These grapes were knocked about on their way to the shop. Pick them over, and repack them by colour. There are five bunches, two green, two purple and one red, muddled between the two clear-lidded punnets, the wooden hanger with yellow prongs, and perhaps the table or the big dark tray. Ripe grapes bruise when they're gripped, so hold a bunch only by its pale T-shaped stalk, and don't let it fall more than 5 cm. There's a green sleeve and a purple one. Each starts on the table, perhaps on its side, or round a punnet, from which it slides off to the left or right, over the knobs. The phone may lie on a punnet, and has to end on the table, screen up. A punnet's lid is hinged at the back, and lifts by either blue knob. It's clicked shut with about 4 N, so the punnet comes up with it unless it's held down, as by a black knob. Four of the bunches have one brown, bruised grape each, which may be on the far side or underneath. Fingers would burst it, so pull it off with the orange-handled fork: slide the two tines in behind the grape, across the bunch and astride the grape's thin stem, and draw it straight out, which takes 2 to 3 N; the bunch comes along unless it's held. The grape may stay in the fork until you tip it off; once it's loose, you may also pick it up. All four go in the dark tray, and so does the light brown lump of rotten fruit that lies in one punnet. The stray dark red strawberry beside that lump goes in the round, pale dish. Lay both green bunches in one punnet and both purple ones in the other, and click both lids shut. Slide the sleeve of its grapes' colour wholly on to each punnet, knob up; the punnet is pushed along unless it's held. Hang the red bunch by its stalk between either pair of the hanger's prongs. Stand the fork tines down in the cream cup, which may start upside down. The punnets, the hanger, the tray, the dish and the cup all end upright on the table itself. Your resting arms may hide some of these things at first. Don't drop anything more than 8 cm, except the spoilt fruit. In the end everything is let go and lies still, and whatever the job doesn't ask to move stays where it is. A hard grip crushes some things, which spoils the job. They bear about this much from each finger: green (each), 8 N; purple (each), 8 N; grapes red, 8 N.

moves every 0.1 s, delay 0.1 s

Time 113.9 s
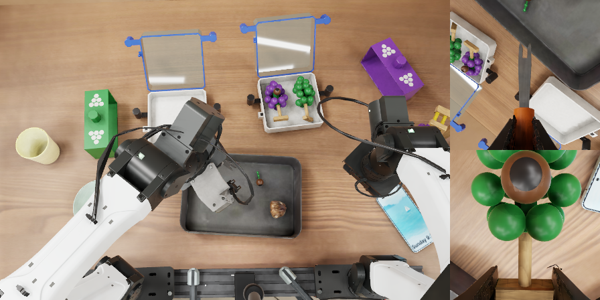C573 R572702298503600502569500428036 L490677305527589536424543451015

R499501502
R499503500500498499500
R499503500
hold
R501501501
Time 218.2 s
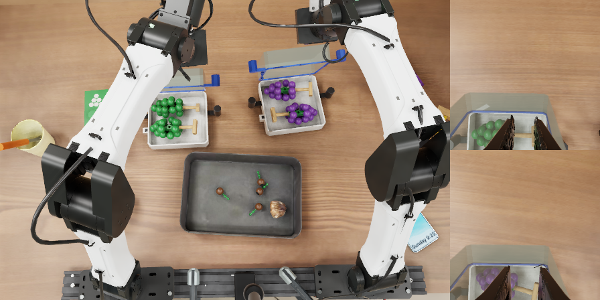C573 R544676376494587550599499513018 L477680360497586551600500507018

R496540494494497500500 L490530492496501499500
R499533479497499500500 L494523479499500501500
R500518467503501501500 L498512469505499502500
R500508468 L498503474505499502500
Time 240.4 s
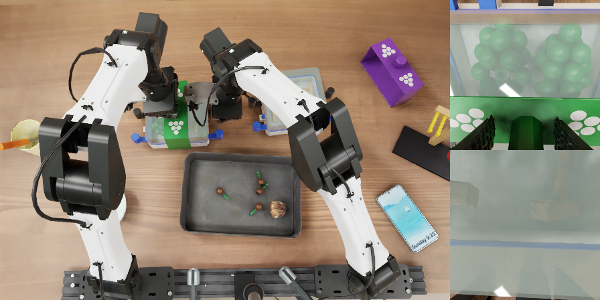C573 R492720342477597495495504600040 L470704339519598498495503600046

R500472503502500503500 L500481503
R501466502 L500476506503500499500
R500452505503499503500 L500466507
R500442506504499504500 L500459509503500499500
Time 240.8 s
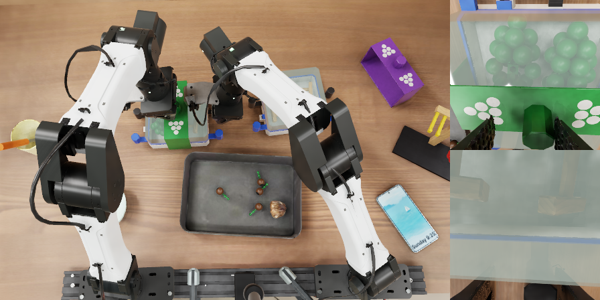C573 R493717340479598492495507600040 L470699337518598495495506600046

R498450509506499505500 L501468510504500499500
R498466508506499505500 L501482511505500499500
R500478506504499504500 L501493507
R501483504502500503500 L501496505
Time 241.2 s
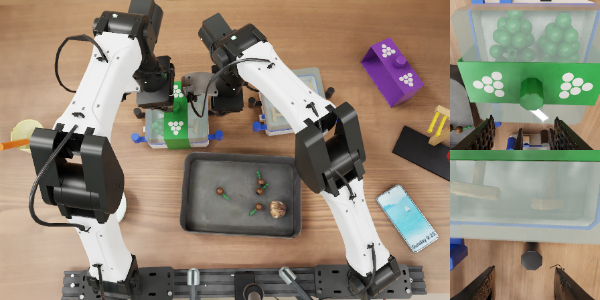C573 R492709342478597495495504600040 L470692338518598497496504600046

R501483504502500503500 L501496505
R500483505503500503500 L501496505
R500485504503499503500 L501496505
R499487502502499502500 L501497504
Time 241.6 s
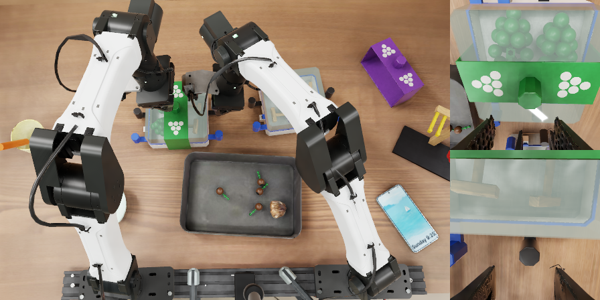C573 R493707342477597496495503600040 L470691339518598498496502600046

R499491501
R499497500
hold
R500502498
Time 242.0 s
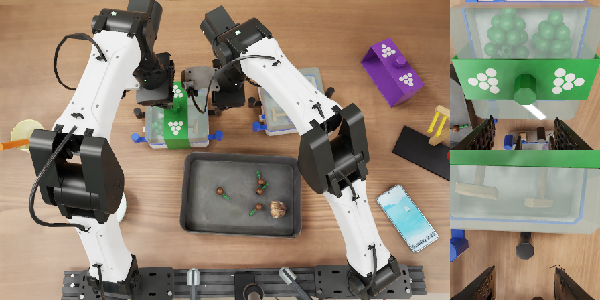C573 R492704343476597497494501600040 L470691340518598499496502600046

R501502498
R501502499
R500502499
R500502499
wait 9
R517497502499506500514 L510505499504515502500
R534492504498513500514 L519508499509530504500
R556480509499519501507 L525509498512543504500
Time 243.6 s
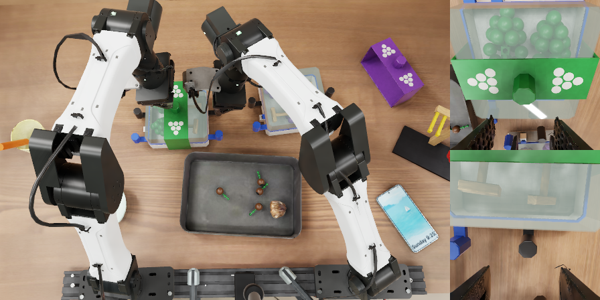C573 R497704342477597496498504600053 L471692341518598502504497600046

R567468515501523503500 L529506495513551504500
R572467516502525504500 L528499496516554502500
R572473516501525504500 L528495497518555500500
R573486515500525503500 L529493496518556500500
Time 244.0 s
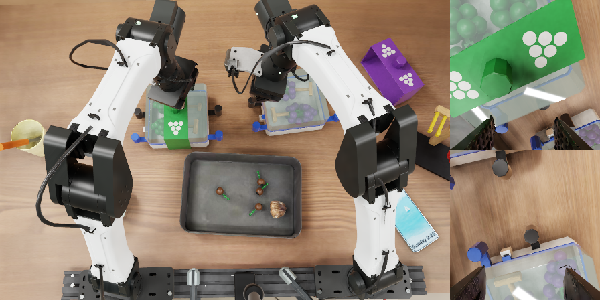C573 R521693349473596505524502597054 L480695341519598506550485585046

R575495514499526503500 L530491497518557500500
R577501514499526503500 L530492497519557500500
R577502515500526503500 L530493496519557500500
R577504519500526502500 L530499496518557500500
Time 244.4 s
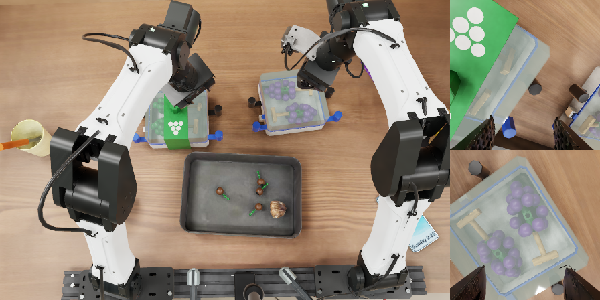C573 R548692355474596513552503586054 L487695341524596512585473545046

R577507522500526502500 L531503498517558500500
R578507522499526502500 L532502500518558500500
R579509522499526503500 L533501503520558500500
R577515519497525503500 L534507503520558500500
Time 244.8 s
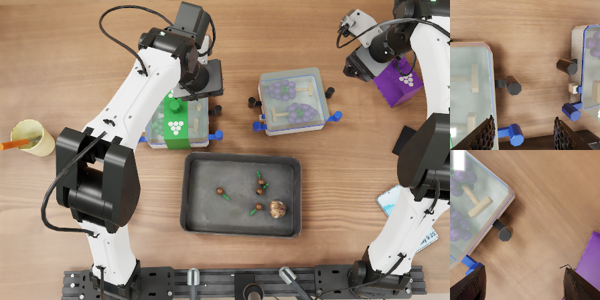C573 R576690362478595523574501567054 L493695342531594514595470491046

R576518517496525504500 L535511503519558500500
R562512516498520502500 L531514502519557500500
R550507514500516501500 L528515502520556500500
R526502510501508499500 L525515502521556500500
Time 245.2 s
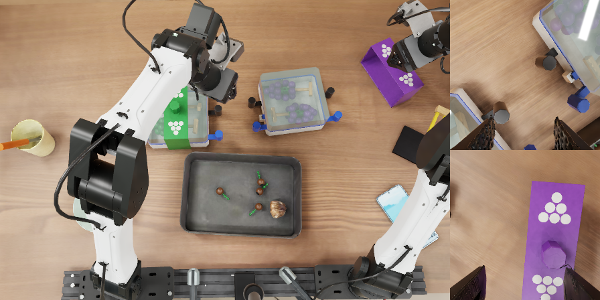C573 R600690366482595527588503547054 L499700344537592512576477440046

R509501507501503498500 L526516503521556500500
R501507504 L529522503520555500500
R501508503 L531528502519554499500
R502508503 L525521498513539499500
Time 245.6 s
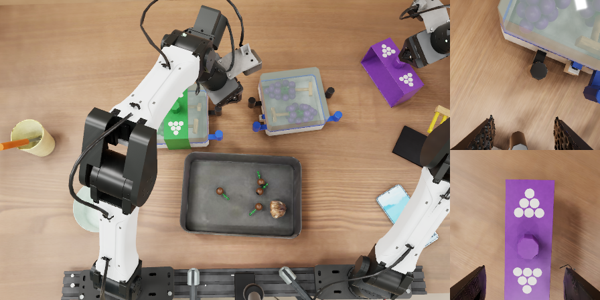C573 R602689367483594529589502545054 L503707348541591508537491408046

R502508503 L518510496509525498500
R502508503 L513499498506514497500
R502508503 L512497498504509497500
R503508503 L511497498502507497500
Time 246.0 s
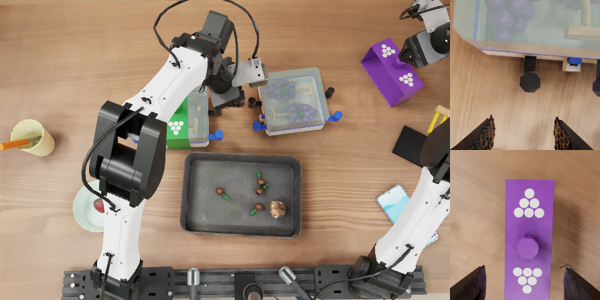C573 R602689367484594529589502545054 L505711348542591506520497402046

R503507503 L511498498502505497500
R502507502 L509499498501504497500
R501506501 L506501497
R500503501 L503502497
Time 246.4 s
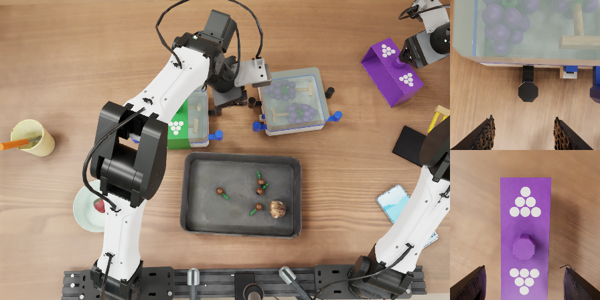C573 R603690368485595529590501544054 L507709348544589506516498401046

L501502498
L500503499
L499503499
L499503499
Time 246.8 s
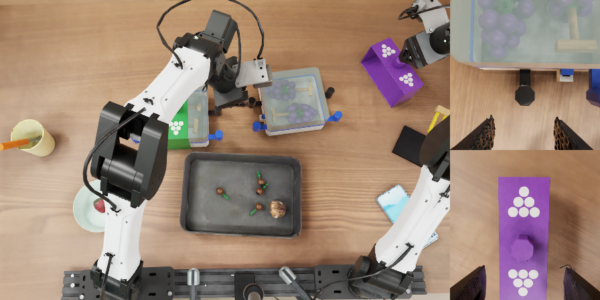C573 R603690368485595528590501544054 L508710347545589505515498401046

L499503499
L499502499
L499502499
L499502499
L499502499
L499502499
L499502499
L499502499
L499502499
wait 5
R495507501501500500500 L503513500499499502500
R491512502 L505523499498498503500
R488513498500500500500 L506528497497498503500
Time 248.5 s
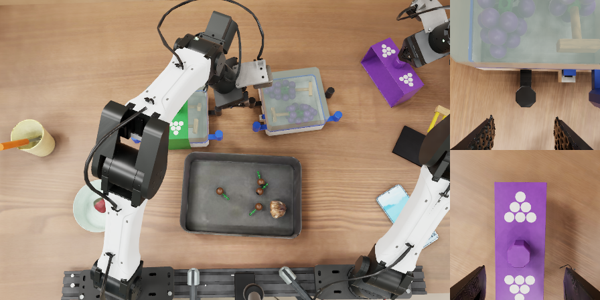C573 R602694369485594529590501544054 L509713348545589505516498401046

R492508498 L504523496498498503500
R496504499501500500500 L503514499
R500500499 L502508501
R500498500 L502506501
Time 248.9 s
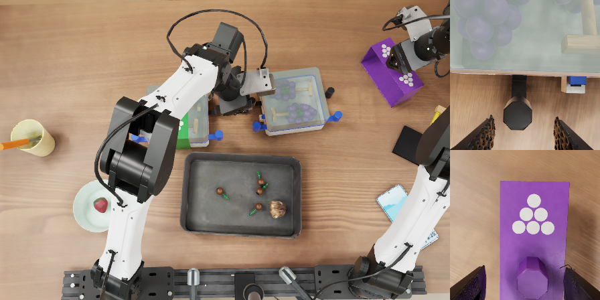C573 R600700370484594529589501545054 L510719347544590504517496402046

R501502498 L503505501
R501502497499501500500 L504503502500500501500
R502503497 L505501503501501500500
R503505497 L507498506503501499500
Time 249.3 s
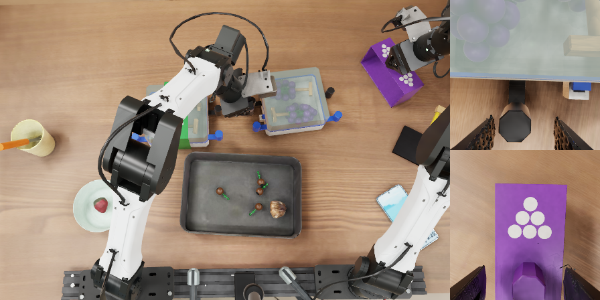C573 R600701370484594529589501545054 L511722346543590502517495402046

R504507497 L508495508504502498500
R503508496 L507494507503501498500
R502507495 L506494506
R502506495 L506493506503501499500
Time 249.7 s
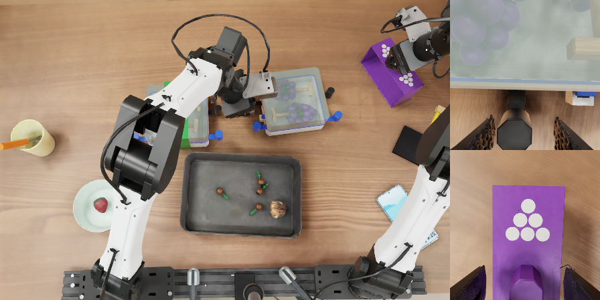C573 R600702371485594530589500545054 L512723346543590503517495402046

R502505496 L506491507503501499500
R502504496 L506491507503501498500
R502504496 L505491507503501498500
R502504496 L503493505
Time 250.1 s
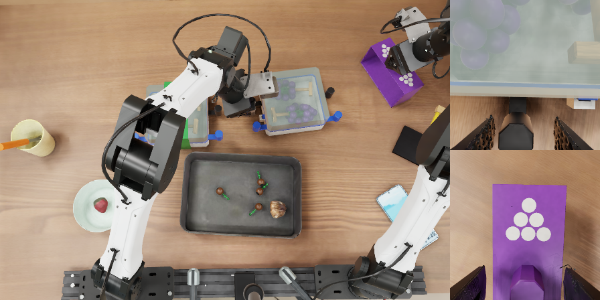C573 R600702371485594529589501545054 L512722347543590504516496401046

R501503497499500501492 L503494504502501499492
R501502498499500501492 L502496502501501499492
R501501499499500500484 L501498501501501500484
R501501499499500500484 L501499499500501500484
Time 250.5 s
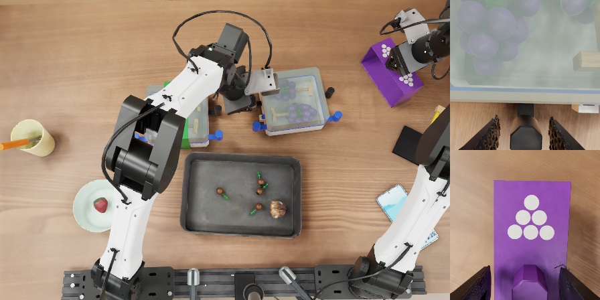C573 R600703370484595528589501545040 L513721348544590505516498401033

R501499500500500500484 L500499499500500500484
R501497501501500500484 L500500499500500500485
R501497501501500500484 L500500499500500500487
R501497501501500500486 L499500499500500500488
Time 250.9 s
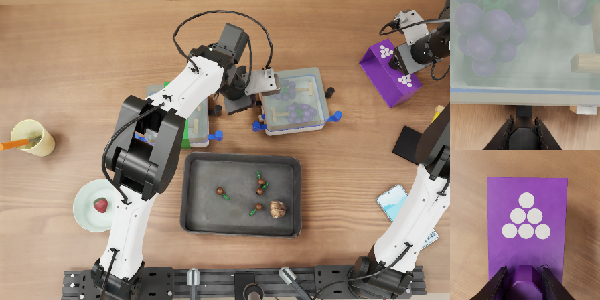C573 R600704370484595528589502545022 L513721348544589505516498401018

R501497501501500500492 L499500499500500500493
R501497501501500500492 L499500499500500500493
R501497501501500500492 L499500499500500500492
R501497501
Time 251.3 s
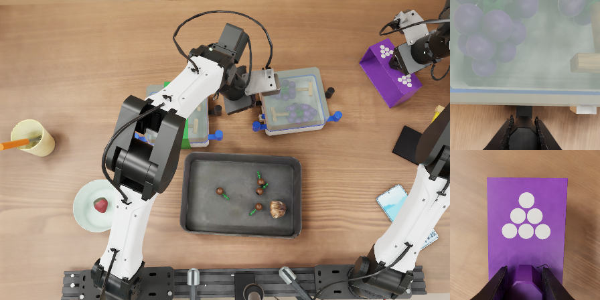C573 R600704370484595528589502545022 L513721348544589505515498401018

R501497501
R501498501
R501497501
R501498501
R501498501
R501498501
R500498501
R500498501
R500498500
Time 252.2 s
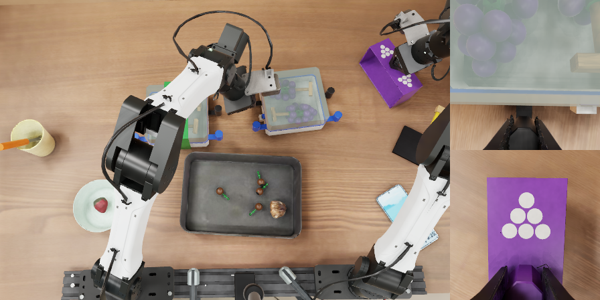C573 R600704370484595528589502545022 L513721348545589505515498401018

R500498501
R500498500
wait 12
R500478502 L494501500499498498490
R500457503502500499490 L488503500499497496490
R494427504506503497490 L488504498499498495490
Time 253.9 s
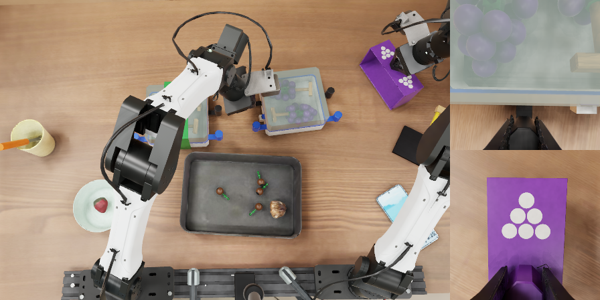C573 R600699368483595525589504545022 L513721348546588506515499401018

R488413501509506496490 L489504499499499495490
R465434485506515498490 L489505499499499496490
R443456477505522499490 L489507499499498497490
R436481467500525502490 L489510498498498498490
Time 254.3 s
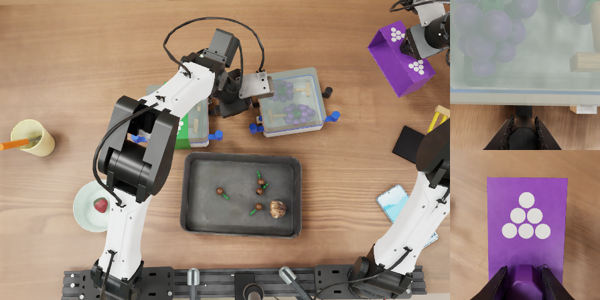C573 R591678365489593534593498537022 L512722347552585507515499401018

R443499466496527505490 L488513497497498498490
R472520479495524504490 L487518496496498499490
R495534490495519502490 L486523494495498499490
R507542498495513501490 L491525493494498502490
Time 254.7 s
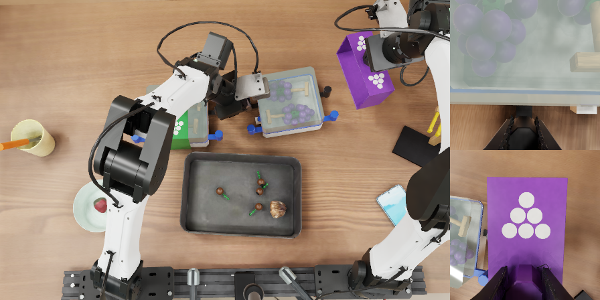C573 R575680358490593535598503521022 L511723347557582507514498401018

R506545498494507500490 L496528492494498506490
R504542500495505500490 L495528492494497507490
R503543500494504500490 L493527494494497507490
R499536498494503500490 L493527494494497507490
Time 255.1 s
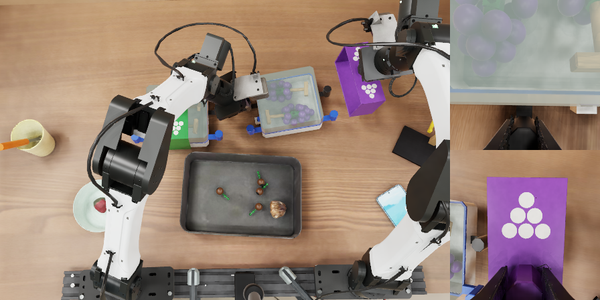C573 R575690358491593535599503517022 L511723347557582507514498401018

R495530497494503500490 L493527494494497506490
R496522497495503499490 L493527494494497506490
R498517499496503499490 L493528494494497507490
R500515500496502499490 L493527494494497507490
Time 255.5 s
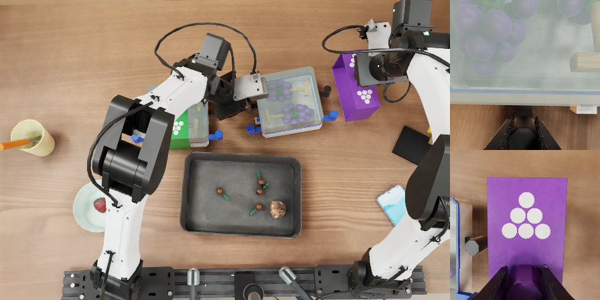C573 R575694357491594533599504515022 L511723347557582507514498401018

R501513500496502499490 L493527494494497507490
R501513500496502499490 L493527494494497506490
R501513500496502499490 L493527494494497506490
R500512500497501499490 L493528494494497507490
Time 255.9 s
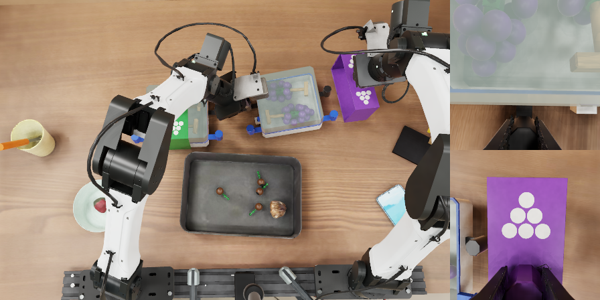C573 R575696357492594532599504514022 L511723347557582507514498401018

R500508501 L493527494494497507490
R500503501 L493527494494497507490
L493527494494497506490
L493527494494497506490
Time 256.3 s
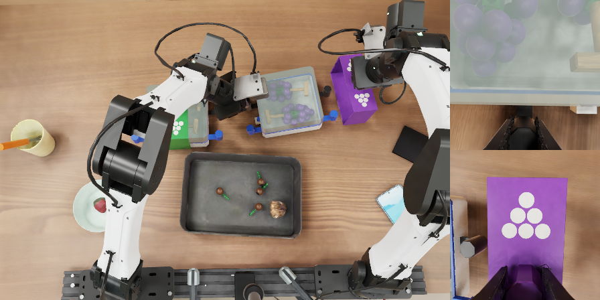C573 R575698356492595530599504514022 L511723347557582507514498401018

L493527494494497507490
L493527494494497507490
R500507500500500499490 L495523496494497508490
R501514498499499497490 L498519498495497510490
R501520495498499496490 L500516499495497510490
R502524492497499496490 L502515501496497509490
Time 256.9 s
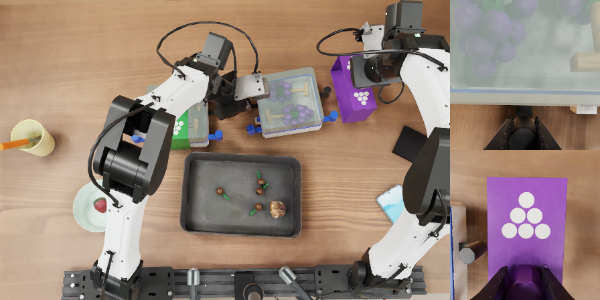C573 R575700357494595531599501514022 L511722347554584507514498401018

R502512495498500498490 L504512502496498508490
R502501497499501500490 L505510504497498507490
R501496498 L507508505498498506490
R501496498 L508507506499498505490
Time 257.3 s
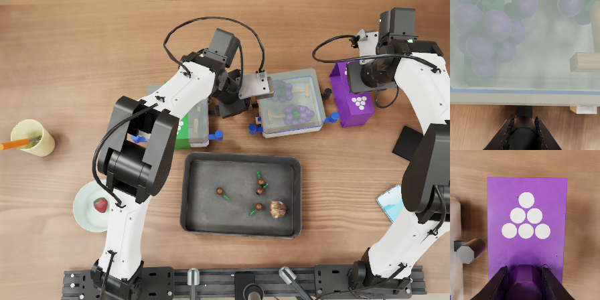C573 R575703357496595530599500514022 L511721347548588506515498401018

R501496499 L508506506499499504490
R501496499 L509504507
R501496499 L510503508500499502490
R501496500 L512501509
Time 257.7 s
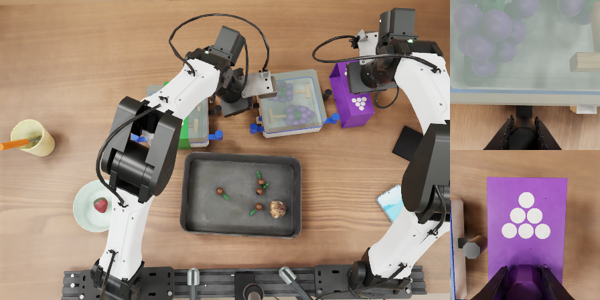C573 R575703356496595530599500514022 L512721347544589505515498401018

R501496500 L511502508
R501496500 L511502508
R501496501 L510502507501500499490
R500496501 L509502507
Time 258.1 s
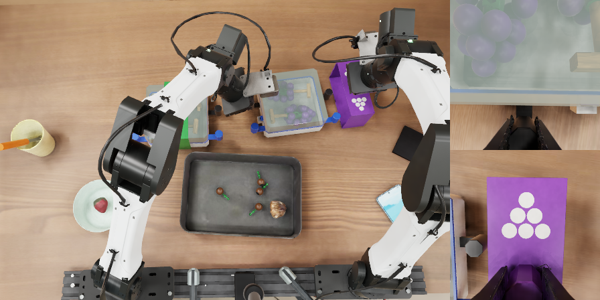C573 R575703356496595529599500514022 L512720347544590504516497401018

R500496501 L509502507
R500496501 L509502507
R500496501 L509502507
R500496501 L509502507
R500496501 L508502506
R500496501 L505501504
R500496501 L503501502
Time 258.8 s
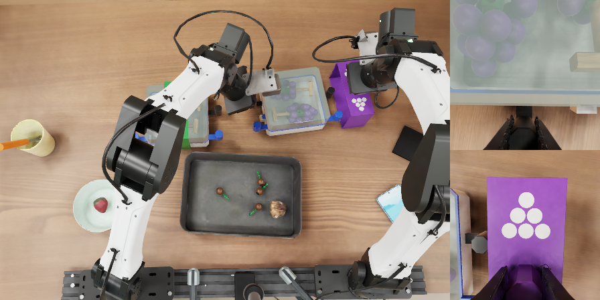C573 R575703356496595529599500514022 L514721348544590505515498401018

R500496501 L502501501
R500497501 L502501501
R500497502 L501501501
R500497502
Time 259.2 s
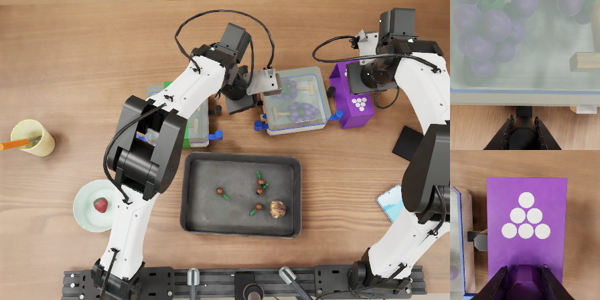C573 R575703356496595529599500514022 L514721348544590505516498401018

R500498501
R500498501
hold
hold
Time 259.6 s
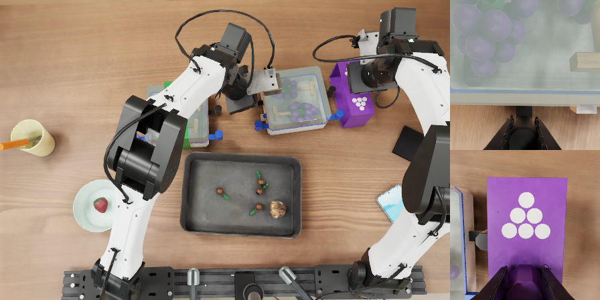C573 R575702356496595530599500514022 L514721348544590505516498401018

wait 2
R506494502500499501490 L494502499500499498490
R512487504 L489504499499498497490
R512487505500499503490 L487505496499499496490
R510491504500499504490 L486505493498499497490
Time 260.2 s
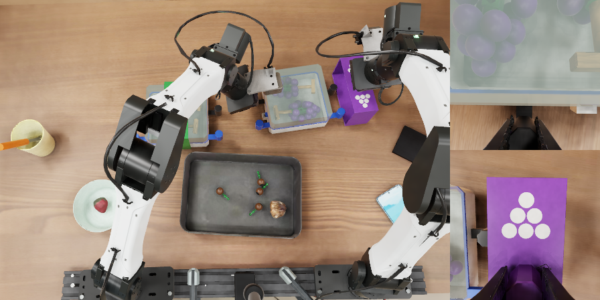C573 R578698358496595531599500513022 L515721350548587507516499401018

R496501499498498503490 L484508490498499498490
R485507496498498502490 L483510489497499499490
R486508496498499502490 L482513488496499500490
R489507497498499503490 L481517487496499502490
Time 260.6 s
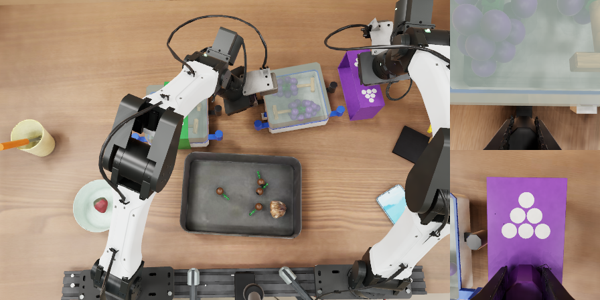C573 R577696358495595532599501514022 L515722350554584507515499401018

R495508496497500502490 L480520485495498502490
R496508496497500502490 L479522484494498504490
R496508496497500502490 L479524484494498505490
R496507496498500502490 L479525484493498506490
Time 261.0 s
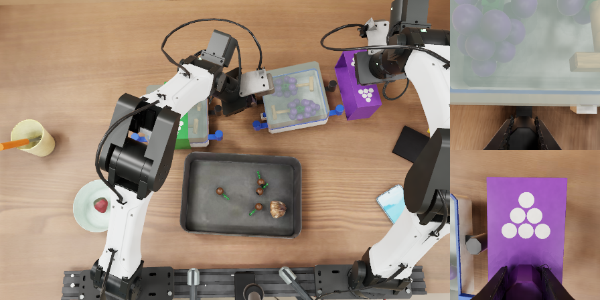C573 R577696359495595532599501513022 L515723350559581508515499401018

R497507496498500502490 L481526482493498508490
R497508496497499502490 L484527482493498509490
R497507496498499502490 L486528482493498510490
R498507496 L484528483492498510490
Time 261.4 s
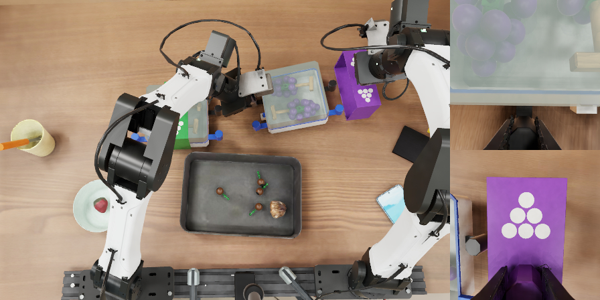C573 R576696358494595532599502513022 L515723350560580508515499401018

R499507497 L484528483492498510490
R499507497 L484527484493498510490
R500505498 L484527484493497509490
R500504499 L484527484493497509490
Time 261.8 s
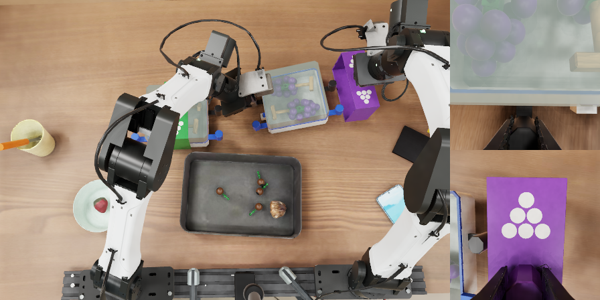C573 R576697358493595531599503514022 L515723350559580508515499401018

R500503500 L484528484493498510490
R501503500 L484528483492498510490
R501503500 L484528484493498510490
R500502500 L484528484493498509490
L484527484493498509490
L484528484493498510490
R501502500 L484528484493497510490
R501502500 L484528484493498510490
L484528484493498510490
L484528484493498510490
L484528484493497510490
L484527484493498509490
R493500500500501498490 L484528484493498510490
R487499499500502497490 L484528484493498510490
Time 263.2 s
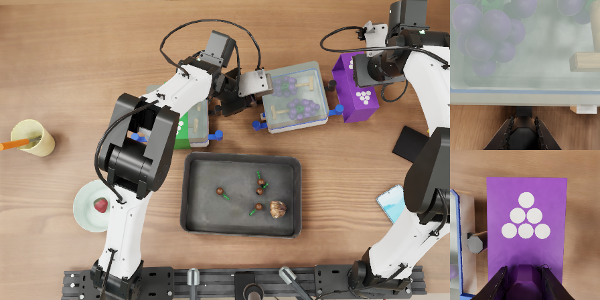C573 R575697358493595531599503514022 L515723350559580508515499401018

R484500499500502497490 L484527484493497509490
R486500499500503497490 L484527484493498509490
R493499499501504497490 L484528484493498510490
R496499499501504497490 L484528484493497510490
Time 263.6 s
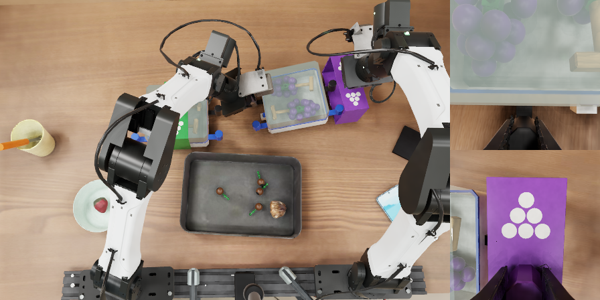C573 R569699357493595530599503515022 L515723350559580508515499401018

R497499498501504498490 L484528484493497509490
R496498499501503498490 L484528484493498510490
R495497499501503498490 L484528483492498510490
R497496500502503498490 L484528484493498509490
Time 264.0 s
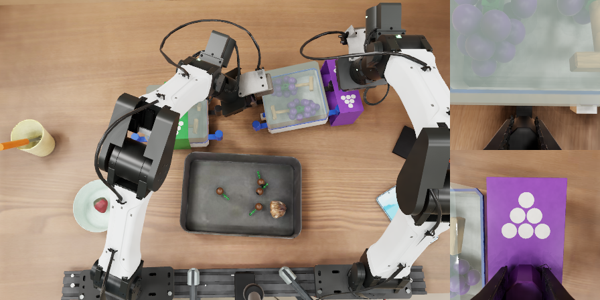C573 R567701357493595529599503514022 L515723350559580508515499401018

R500497500501502498490 L484528484493498509490
R503496500501501498490 L484527484493497510490
R504495500 L484528484493498510490
R504495500 L484528484493498510490
